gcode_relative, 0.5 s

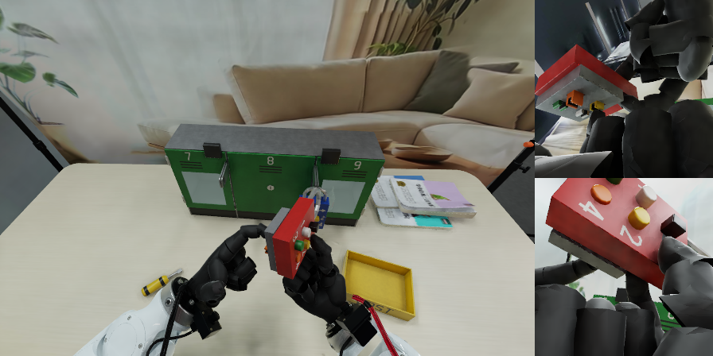R 368 -66 275, 56 0 83, -38 -89 25, 21, tips -4 -136 189, -3 -165 188, -20 -127 109, -5 -129 101, 11 -124 92. L 310 -1 265, -36 -71 61, 82 -55 -16, 93, tips -62 75 188, -55 183 194, -34 122 110, -15 126 104, -3 128 97. Camera 161 -12 613, 71 1 -70, 0 -100 -1

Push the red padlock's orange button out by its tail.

T1 G91 G1 X0.0 Y-0.3 Z0.4 A0.0 B0.0 C0.0 S0.0
T2 G91 G1 X-18.3 Y21.8 Z2.4 A0.0 B0.0 C0.0 S94.6
